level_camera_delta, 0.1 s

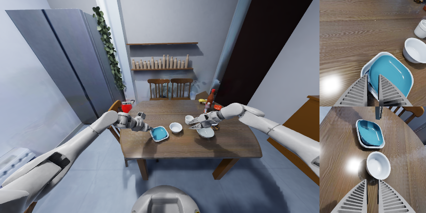R 244 550 526, -54 76 37, -14 -52 84, 23. L -86 602 541, 38 78 49, 91 -22 -35, 24. Base. Camera 689, -1 56 83, 100 2 0

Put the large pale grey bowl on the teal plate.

R500500500500500500501 L498499501500500500501 B500500500
